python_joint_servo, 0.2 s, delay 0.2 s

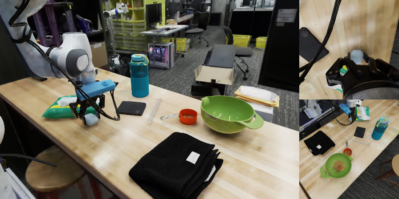R joints 12 8 10 -148 -5 156 -51, 411 176 17, 1 -1 -100, -97 22 -1, 59. Camera -8 -452 473, 70 54 -46, 60 -80 -3
arm.servo_j([0.215, 0.131, 0.177, -2.584, -0.084, 2.718, -0.884])
arm.gripper.move(0.059)

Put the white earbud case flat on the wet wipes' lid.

arm.servo_j([0.221, 0.134, 0.173, -2.578, -0.069, 2.709, -0.897])
arm.gripper.move(0.019)
